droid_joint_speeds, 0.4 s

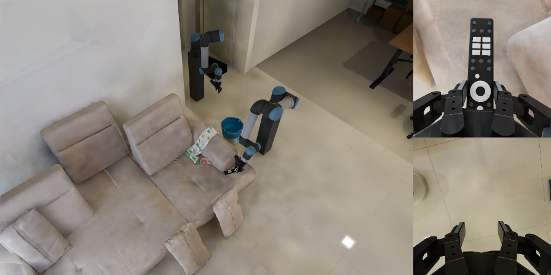R joints -116 -35 123 -178 -90 76, 79 -127 486, 0 0 -100, -20 -98 0, 48. L joints -173 -24 91 -176 -102 32, 692 773 492, 33 -17 -93, -44 -90 0, 37. Camera 1811 1575 2677, -42 -46 -79, -74 67 1

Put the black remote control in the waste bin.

[0.00, 0.00, 0.00, 0.00, 0.00, 0.00, 0.43, 0.00, -0.01, 0.00, 0.01, 0.00, 0.00, 1.00]
